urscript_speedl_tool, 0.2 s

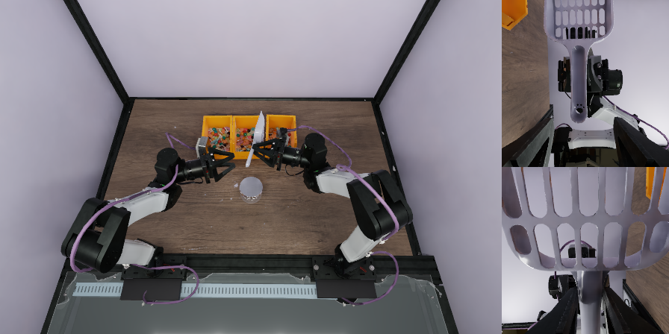R 18 729 490, -97 3 25, 2 100 -5, 21. L -60 720 440, 96 2 27, 1 -100 3, 51. Camera 953, 0 86 50, 100 0 0

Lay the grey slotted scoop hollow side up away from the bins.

speedl(in_tool([-0.001, -0.002, 0.001, -0.01, 0.01, -0.01]), a=5) # right
rq_move(255) # right
speedl(in_tool([0.000, 0.000, 0.000, 0.00, 0.00, 0.00]), a=5) # left
rq_move(110) # left
